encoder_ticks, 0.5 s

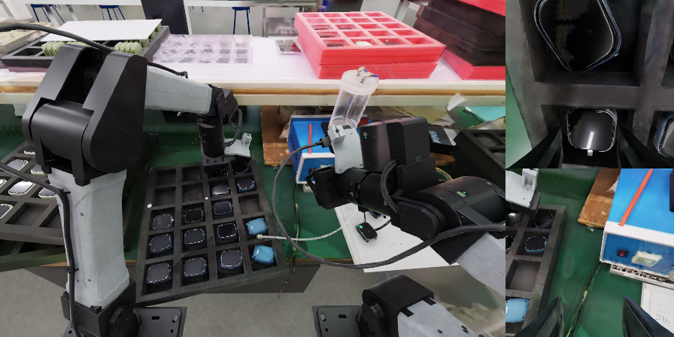R joints 19 39 31 -32 0 0, 240 -148 172, 74 25 -63, 32 -95 0, 47. L joints -21 118 85 -51 -4 59, 386 97 43, 13 3 -99, -97 -18 -13, 45. Camera -62 2 516, 69 -2 -72, -1 -100 1
2264,2487,2406,1687,2053,2053,47,1813,3387,3015,1467,1998,2718,45

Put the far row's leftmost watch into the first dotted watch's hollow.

2264,2487,2406,1687,2053,2053,47,1814,3395,3010,1471,2000,2711,45
